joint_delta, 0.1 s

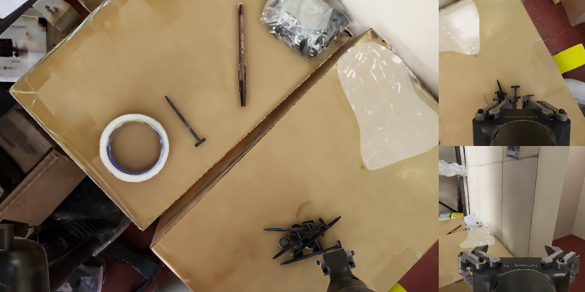R joints -105 57 71 134 42 -33 -22, 420 -342 180, 93 26 -28, 27 -96 1, 102. L joints 114 87 -66 -99 -123 36 15, 423 -49 99, 7 -19 -98, -94 -33 0, 14. Camera 593 151 720, -3 -7 -100, 2 -100 7

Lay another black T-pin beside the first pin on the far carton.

L517506504506498491489501
